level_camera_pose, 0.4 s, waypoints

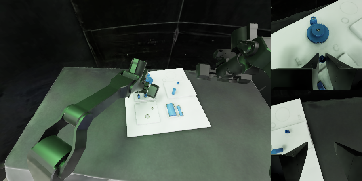R 326 402 338, 7 91 41, 98 0 -18, 51. L 19 490 375, 30 77 57, 88 0 -47, 10. Camera 540, -3 82 58, 100 4 0
R582600334507591541598500482051 L505623344530577557588500453010

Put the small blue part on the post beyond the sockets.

R582600334507591541598500482050 L503624344530577557588500453000
